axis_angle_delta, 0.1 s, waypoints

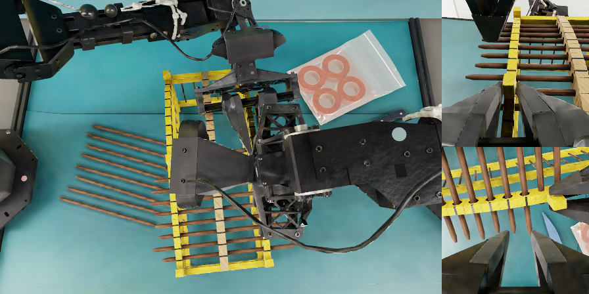R -26 -60 221, 19 1 -98, 98 0 19, 18. L 20 -43 189, -94 -15 -31, -16 99 -1, 10. Camera -135 6 694, 29 1 -96, 0 -100 -1

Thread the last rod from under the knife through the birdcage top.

right position: -2.0 4.0 3.1; rotation: 0.43 -0.67 -0.61 19.5; gripper: 2.5
left position: 0.1 0.0 0.2; rotation: -0.58 -0.63 -0.52 0.3; gripper: 2.5
